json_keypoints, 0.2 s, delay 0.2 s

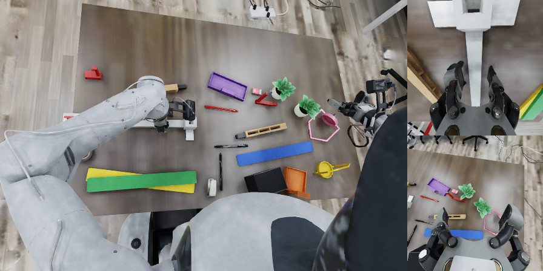R 434 -469 267, 82 16 -56, 19 -98 0, 121. L 402 115 19, 0 -26 -97, -100 1 0, 50. Camera 141 208 875, 24 -26 -94, -6 -96 26
{"right": {"points": [336.1, -487.7, 334.3, 420.8, -399.8, 267.6, 447.2, -537.9, 267.3]}, "left": {"points": [402.7, 146.4, 135.0, 367.0, 115.8, 19.1, 437.3, 115.0, 19.0]}}

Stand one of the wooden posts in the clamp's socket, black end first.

{"left": {"points": [439.4, 169.2, 171.0, 405.4, 136.4, 55.1, 476.2, 139.5, 55.1]}}
